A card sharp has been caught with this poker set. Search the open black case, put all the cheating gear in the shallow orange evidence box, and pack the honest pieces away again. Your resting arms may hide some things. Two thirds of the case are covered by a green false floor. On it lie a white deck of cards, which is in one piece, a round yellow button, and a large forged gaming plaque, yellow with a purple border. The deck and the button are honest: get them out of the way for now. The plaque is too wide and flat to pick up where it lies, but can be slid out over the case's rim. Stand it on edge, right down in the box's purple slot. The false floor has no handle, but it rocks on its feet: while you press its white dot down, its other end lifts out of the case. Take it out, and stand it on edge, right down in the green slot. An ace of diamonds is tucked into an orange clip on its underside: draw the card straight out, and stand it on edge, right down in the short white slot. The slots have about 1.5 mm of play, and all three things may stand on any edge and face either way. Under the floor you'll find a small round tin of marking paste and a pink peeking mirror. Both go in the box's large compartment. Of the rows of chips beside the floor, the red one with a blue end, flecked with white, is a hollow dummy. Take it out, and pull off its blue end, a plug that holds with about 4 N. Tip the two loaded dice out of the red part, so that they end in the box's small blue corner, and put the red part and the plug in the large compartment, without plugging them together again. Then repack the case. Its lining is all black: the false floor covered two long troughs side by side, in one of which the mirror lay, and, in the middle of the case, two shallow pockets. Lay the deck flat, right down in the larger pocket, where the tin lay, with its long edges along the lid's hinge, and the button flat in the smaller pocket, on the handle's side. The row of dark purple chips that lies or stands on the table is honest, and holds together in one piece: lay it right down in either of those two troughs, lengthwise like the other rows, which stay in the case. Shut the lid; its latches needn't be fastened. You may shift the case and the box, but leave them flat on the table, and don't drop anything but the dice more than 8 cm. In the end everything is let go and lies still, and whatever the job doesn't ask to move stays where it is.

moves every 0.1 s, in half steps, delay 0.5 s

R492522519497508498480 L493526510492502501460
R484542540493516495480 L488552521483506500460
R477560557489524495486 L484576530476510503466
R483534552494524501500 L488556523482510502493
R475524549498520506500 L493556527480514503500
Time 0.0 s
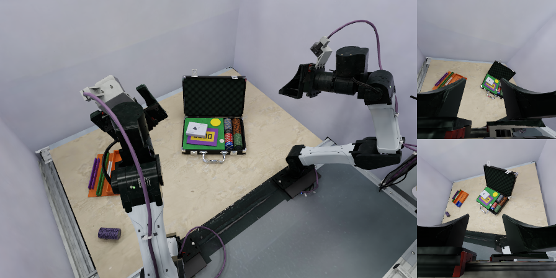C552 R562638417430536562572534561086 L450614370466508594587465534086

R460524543501514506500 L496556529480516503500
R453542555498520503500 L490572532478516504500
R471526551499524504500 L493554524483514503500
R471526558499532504500 L491554526482514504500
R465528559499534504500 L490554527482514504500
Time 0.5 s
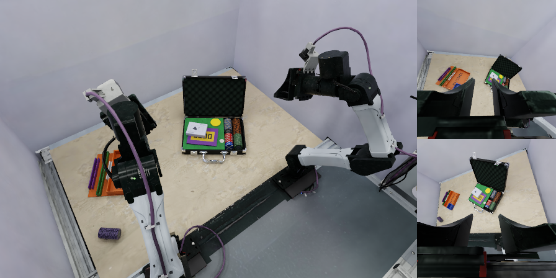C552 R560649424442546567581533548066 L447626375468520593588469537041

R458546563496538502500 L488568531479516505500
R454556565494538498500 L484574533477516505500
R453556570496540499500 L482578536477516505500
R456552569497540500500 L482576536477516505500
R456550565498540503500 L482576536477516505500
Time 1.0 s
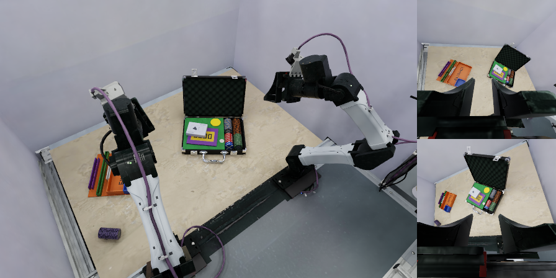C552 R554659429448551568585532541066 L444640380475535590590474535041

R456548562498540503500 L479572537478516507500
R454550561498538503500 L479572537478516507500
R454552558497538500500 L478576538478514507500
R452556557497538500500 L478574538479514505500
R455556554497538500500 L477574540479514505500
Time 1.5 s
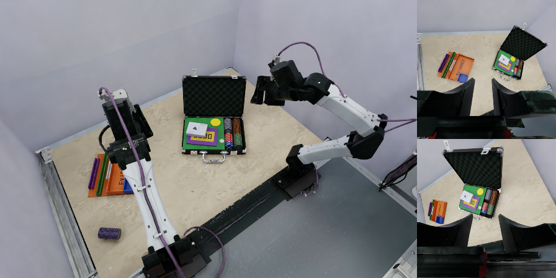C552 R545673439465561571593528522066 L441657386482552583592480533041

R454554551499538502500 L479574539479516505500
R454554551498538499500 L481574540478516507500
R452550550500538500500 L484576540477518505500
R448544552500538500500 L482576539477516505500
R447538551502536501500 L479574539478516507500
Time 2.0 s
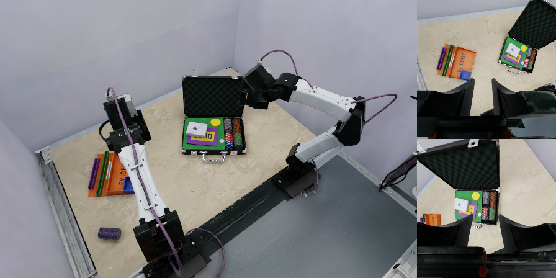C552 R535687448482569571597524502066 L438674392487567573595486529041

R445540549503536500500 L478568541480516508500
R449544544501536498500 L477560543481516509500
R451548541501536496500 L474556547481516509500
R456550537499536492500 L474554547481516509500
R479528527501528491500 L483532534490512507500
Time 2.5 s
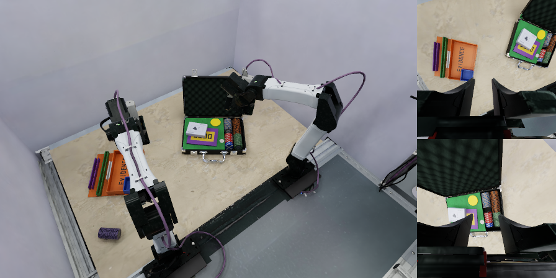C552 R526703455499575566597517482066 L434693398494580559597490524041

R486524520501526491500 L485536528485512507500
R491520516501524488500 L485540528484512506500
R483522520501522488500 L483548534481512506500
R491522516502518487500 L488546523482510504500
R505516506502514487500 L492540514480510503500
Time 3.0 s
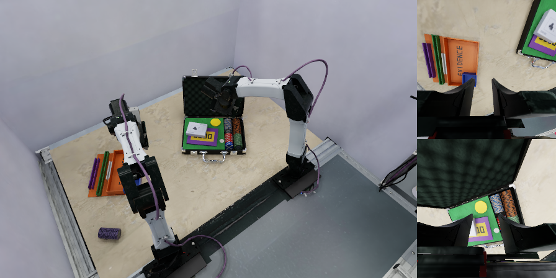C552 R513715463511579561592515464066 L429709404497589546598495517041

R513502502504510488500 L494522513485510504500
R509492504504508491500 L490514520489508505500
R508494506504508491500 L494518515489508505500
R509498504505506489500 L497518508489506502500
R512500504504506488500 L498512506489506502500
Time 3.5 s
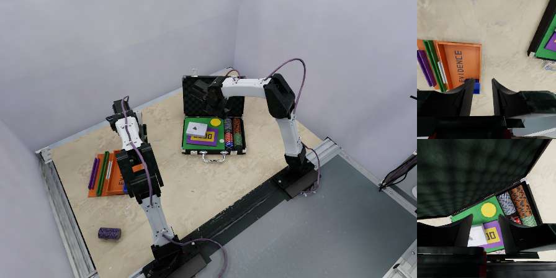C552 R508722466519581556588512454066 L427720408498594535599497512041

R513498502504504488500 L498506506492506501500
R512496504505504489500 L498504506493506503500
R512494504505504489500 L500504507493506503500
R513494502505504489500 L500506507492506501500
R513494502505504489500 L503502507494504501500
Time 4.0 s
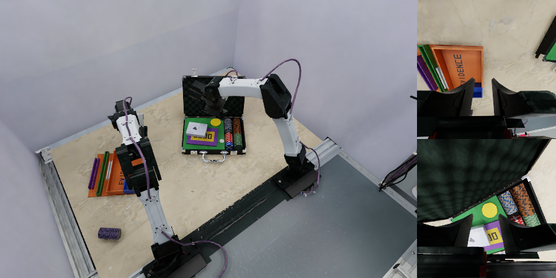C552 R507723466520581555586512451066 L425725411498595530600499509041

R513494502505502489500 L503498502494504501500
R513492502505502489500 L504492498
R513492502505502489500 L506490499
R513492502504502491500 L504490501
R513496502503502492500 L504490501
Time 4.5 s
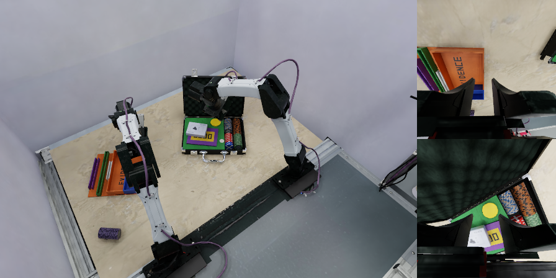C552 R506723466521581555586511450066 L424728413498596527600500508041

R510498503 L503492502
R503500502 L503496500
R500500503
hold
hold
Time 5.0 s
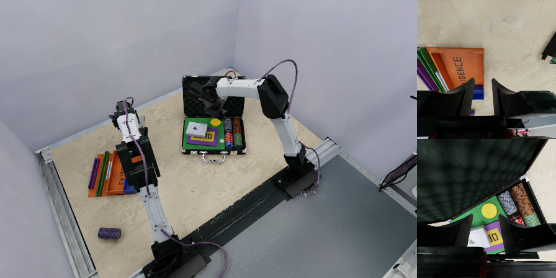C552 R507722466524579556586509450066 L424728413498597526600500507041

hold
hold
hold
L499518502
L500538500
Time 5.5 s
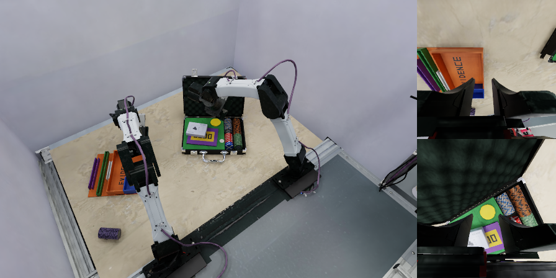C552 R508722467526579556586508449066 L425727412498597525600500506041

L500556500503500500500
L503572495
L508568499
L510560507504500501500
L521540515506500502500
L532526518
L538514519
L542512517
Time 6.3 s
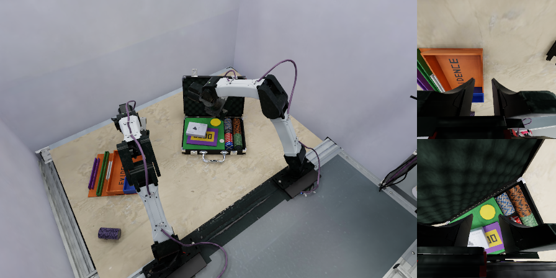C552 R508722467526579556586508449066 L425734411499597524600500506041

L540512513501494498500
L544512514501494496500
L549512518502494494500
L553512518502494494500
L555510522502494494500
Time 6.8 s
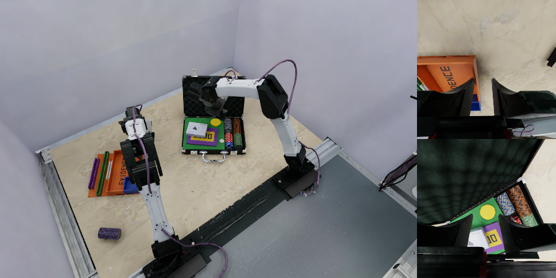C552 R508722467526579556586508449066 L430738415497596526600502503041

L554508524502494494500
L553506525505496493500
L553502525505496493500
L553502525505494493500
L552500527505494493500
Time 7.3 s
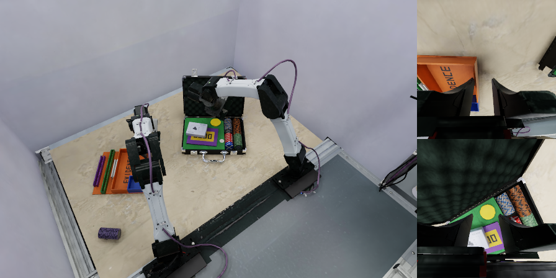C552 R508722467526579556586508449066 L436739416496597525600503504041

L552500527503494495500
L553500525502494494500
L553498523502494494500
L551498522502494494500
L540498513502494494500
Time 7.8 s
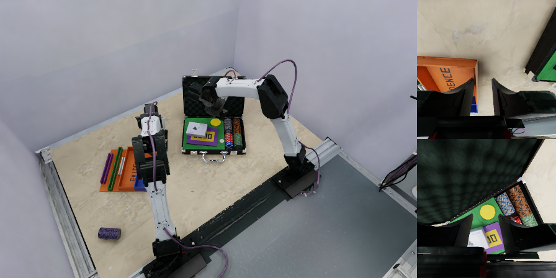C552 R508722467526579556586508449066 L444740420496597525600503504041

L526500509502494494500
L517500504502496494500
L512500504502496494500
L497496500502494494500
L483492500502494494500
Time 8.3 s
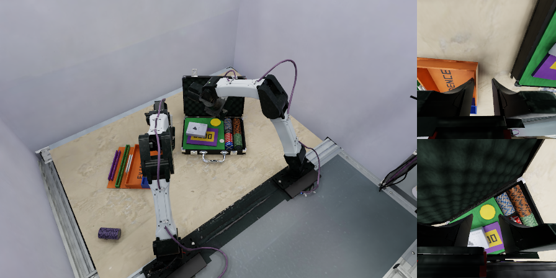C552 R508722466526579556586508449066 L451740424496597526600503504041

L480466500501494496500
L483438500501496496500
L481414499
L483406490
L486432482
L489458477
L492482477
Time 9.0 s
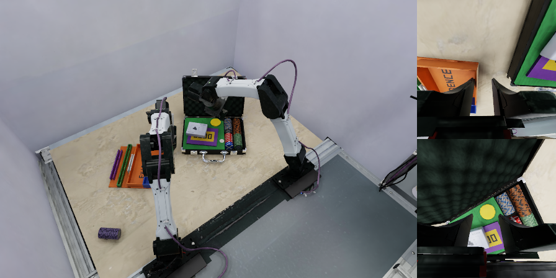C552 R508722466526579556586508449066 L451735426497596527600502505041

L493486483
L491486489
L490486493
L491486496
L494486498
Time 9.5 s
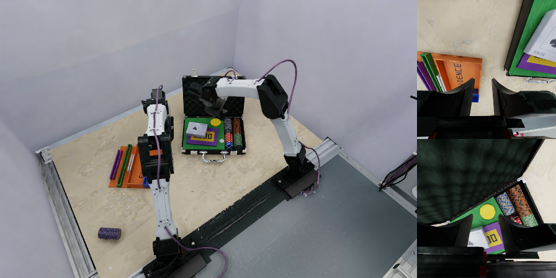C552 R508722466526579556586508449066 L450726425497596526600501506041

L498486499
L501486498
L503486500
L503488500
L501494498
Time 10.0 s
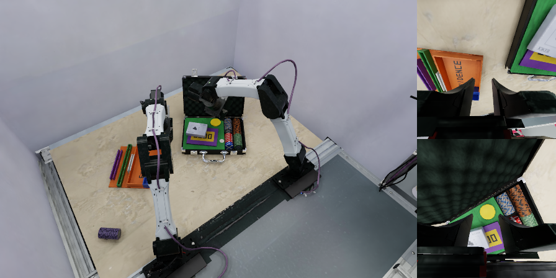C552 R508722466526579556586508449066 L449726424497597525600501507041

hold
L502508497
L502510497
L501508498
L501508498
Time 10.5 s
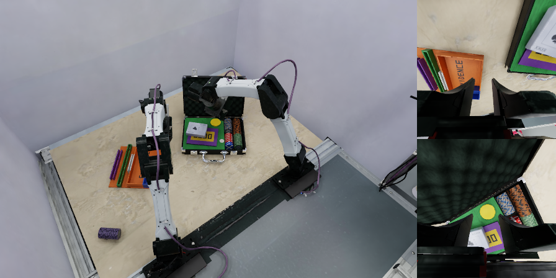C552 R508722466526579556586508449066 L449724425497596527600501507041

L502504501
L500504500
L500504500
L500504500
R503516502498500496500 L500504500
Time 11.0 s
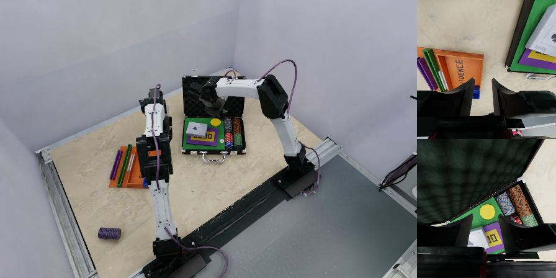C552 R508722466526579556586508449066 L449724424497596526600501507041

R508528503497502493500 L500504500
R508532503496502492500 L500504500
R506542502494502491500 L500504500
R506546502493502490500
R505544503494502491500
R505532503496502492500
R501526506
R501524506498502496500
R498528506
R498532506496502495500
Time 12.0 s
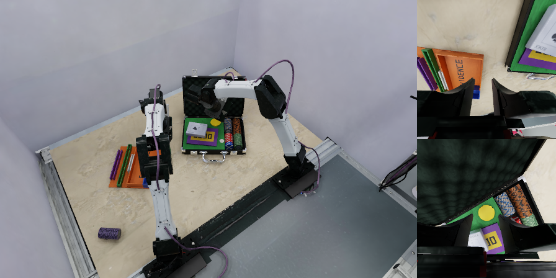C552 R509727466529579554586503449066 L449724424497596526600501507041

R498528506
R498522506
R498512506
R498508506
R501508506
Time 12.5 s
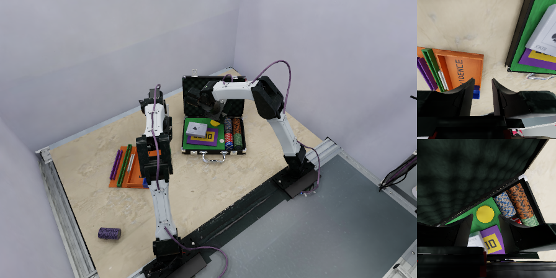C552 R509730466530579553586501449066 L449724424497596526600501507041

R505508503
R505506503
hold
hold
hold
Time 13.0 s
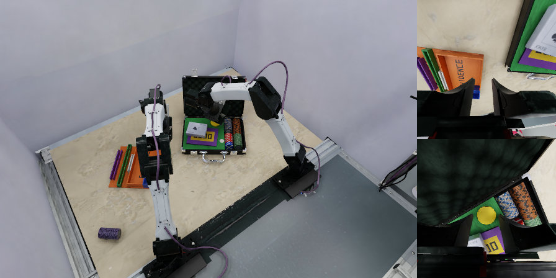C552 R508732466531579553586500449066 L449724424497596526600501507041

hold
R500498497500498500470 L508500499510512507481
R500500497500498500470 L516500494517524514481
R498500499500500500478 L519492491525534520487
R500500497500500500488 L521458508537542527500
R501476498504500505488 L517436527551544529500
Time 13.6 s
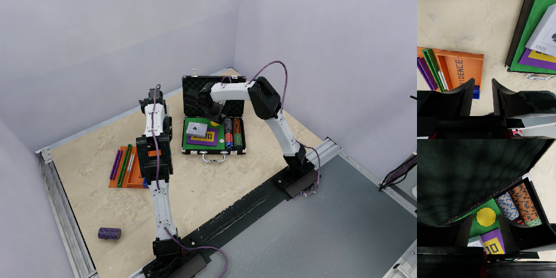C552 R509733467532579552586499448066 L449724424497596526600501507041

R501452498507500510488 L511434533554544531500
R531444498509500511490 L508446530548540529500
R560436499512500514490 L504456530542536527500
R580434498514500515490 L505460531539532525500
R585442509517500514490 L506460526537530521500
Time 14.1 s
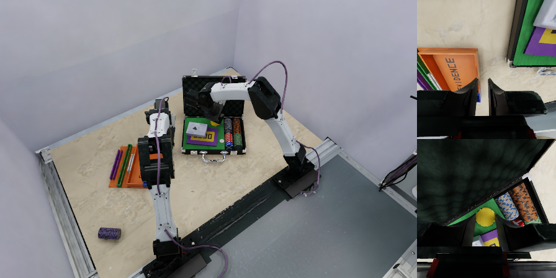C552 R509733467532579552586499448049 L453730417496595531599508489022

R582458512518498513490 L507456525537528521500
R582472512517496510490 L509452526537528521500
R561480511514496508490 L507452527533522516500
R558478515516496509490 L509452526533522516500
R562480517519496508490 L508456523533522516500
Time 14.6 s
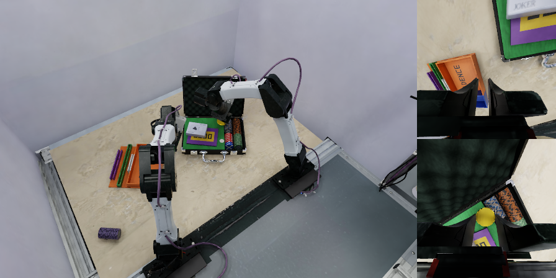C552 R520726465530579553585503447049 L455729416494588548593523470022

R581486511517496507490 L512458518532526518500
R565482512515498506490 L510456520528522515500
R560484516517496507490 L513454524531522515500
R558490515517496507490 L514456522531524515500
R580502508515496506490 L516460516533526516500
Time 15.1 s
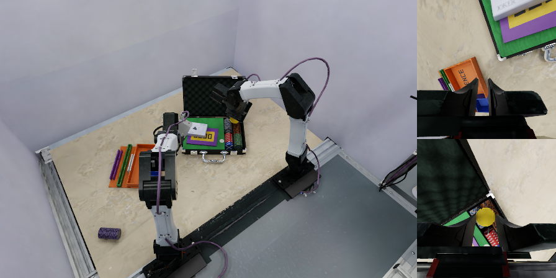C552 R535725464527578556585508448049 L456729416494581558586534461022

R562496510514496505490 L516458519530522514500
R554502514513494506490 L518456523532526513500
R550512513511492505490 L521454522534528514500
R556524511508494503490 L520456519534530514500
R537542509498494496490 L524456517537532517500
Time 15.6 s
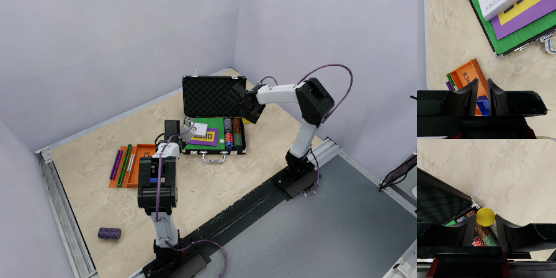C552 R551726464527576559584512447049 L457729415496575566576545453022

R507556515489492492490 L528454520540536519500
R490558515487492491490 L525454520538532515500
R490554510485494490490 L524452522540536516500
R487532518493496495490 L521450522543538519500
R485512524500498500490 L524454517545542522500
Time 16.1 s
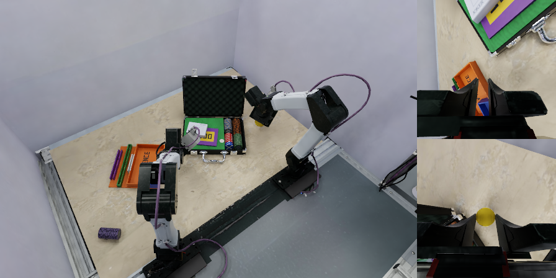C552 R565730464528575560583512446049 L459729413500569573565555448022

R487510522500498500490 L527456514549544525500
R490504517 L527454517550546526500
R491500516 L526452519553546525500
R495500511 L526456519551546524500
R497500508 L528468515549548525500
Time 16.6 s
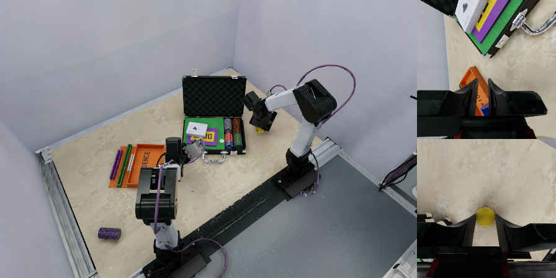C552 R565741464533579551585498448049 L462731411510559580548568444022

R497498508 L530478509546548525500
R495500507 L530480506547548526500
R497500505 L533480506547548526500
R497500505 L530478506546546525500
R499498502 L526470509542538520500
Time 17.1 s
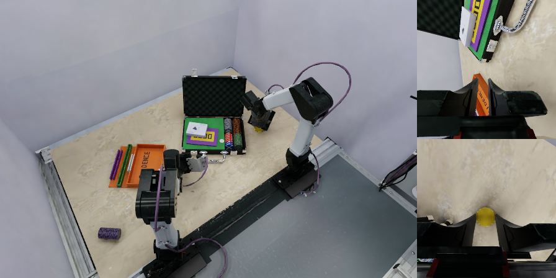C552 R564742465533579551585497448049 L466731410524545586524583450022

L523468509537532517500
L521472508534526514500
L519480504528524513500
L516490499525522510500
L513492499522520511500
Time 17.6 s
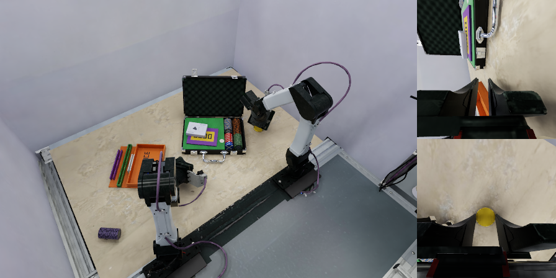C552 R564742466532579552586499448049 L470736408541536584501592460022

L512490501520518510500
L509486501515512506500
L507480505513510502500
L504482505512506501500
L502486504507504500500
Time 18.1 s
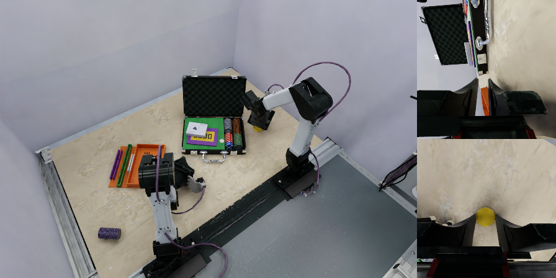C552 R564742466532579552586499448049 L472736408549529582490596472022

L502490504507502500500
L500492503
L500494503
hold
hold
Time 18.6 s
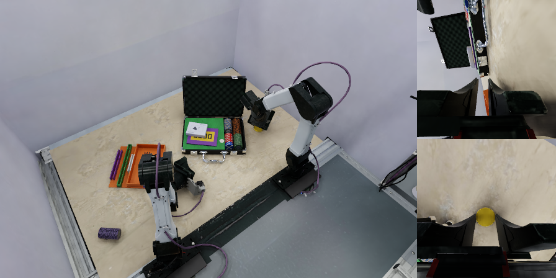C552 R564742466532579552586499448049 L473736408552526581487597478022

hold
hold
hold
R500500500500500500537
R500500500502500501537
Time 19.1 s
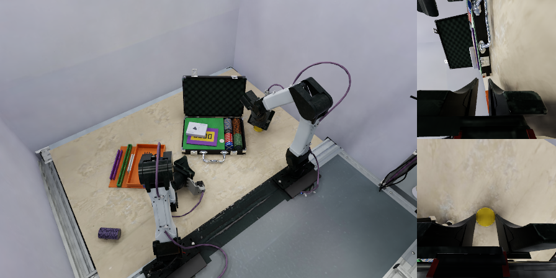C552 R564742466532579552586499448049 L474734408553524581486597480022

R500500500500500500531
hold
hold
hold
hold
hold
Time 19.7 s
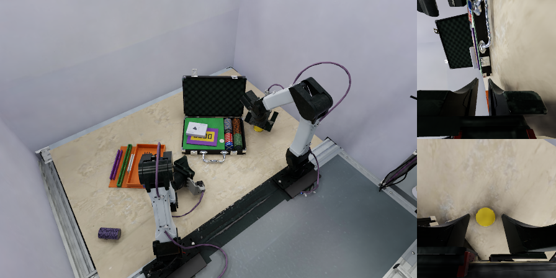C552 R564742466532579552586499448084 L474734408553524582486597480022

hold
R501478498508500506500
R501456498516500512500
R493430495524496517500
R486416495529490521500
R470432491520478514500
R456456486509468504500
R437484482497456493500
R425498478491448489500
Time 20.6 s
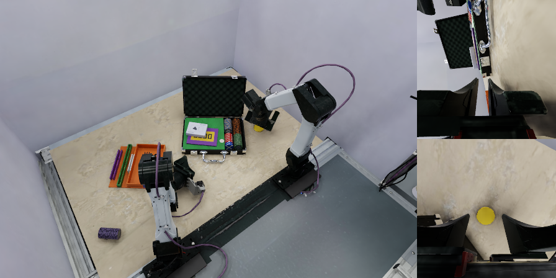C552 R564736466528577557586507449084 L474734408553524581486597480022

R417496482489442487500
R410492488490440486500
R410494488489440485500
R410498485489438485500
R411498483489438485500
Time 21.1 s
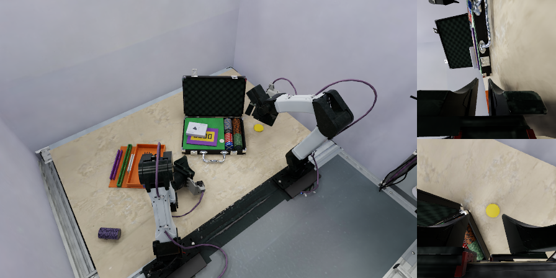C552 R557726464514572568592516464084 L474734408553524582487597480022

R410498482489438485500
R408496481489438485500
R409498479489438485500
R412498479489438485500
R413500477487436484500
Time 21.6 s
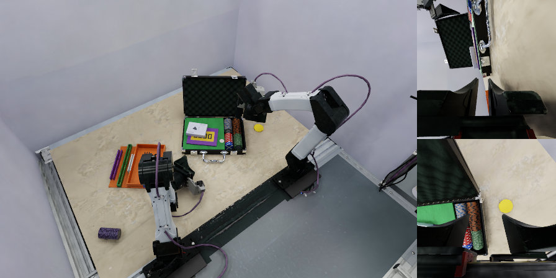C552 R543723462497575566600508495084 L474734409553524582487597480022

R411500476487436484500
R410500475489436485500
R412500472489436485500
R413502470489436485500
R415502471489436485500
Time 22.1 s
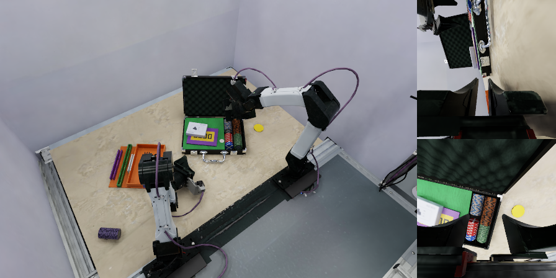C552 R527721460481580557595499532084 L474735408553524582487597480022

R413502470487436484500
R414504469487434484500
R416504467487434484500
R420506465487434484500
R421506463487436484500
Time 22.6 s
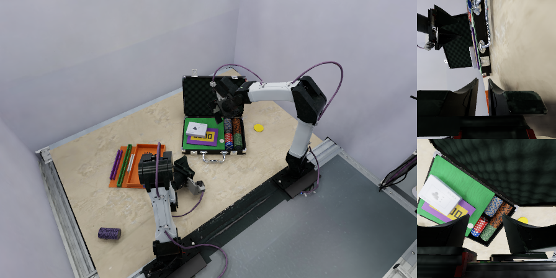C552 R513719458472584546580495559084 L474735409553524582487597480022

R443508467489450487500
R450510467489454487500
R458512465488458486500
R450508470488458489500
R459512471490466493500
